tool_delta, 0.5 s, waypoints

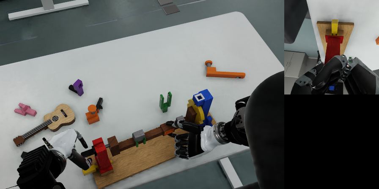R 72 762 425, -76 7 64, 3 100 -8, 37, tips -46 120 179, -51 179 197, -52 124 145, -72 130 134, -91 136 124. L -139 727 332, 66 72 21, -38 9 92, 34, tips 51 110 186, 55 180 196, 55 125 144, 76 130 135, 96 133 126. Camera 858, 0 82 58, 100 0 0

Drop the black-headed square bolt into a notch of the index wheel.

R503500469498492493506t500500500i500499500 L511500479504507507506t500501500i500500500
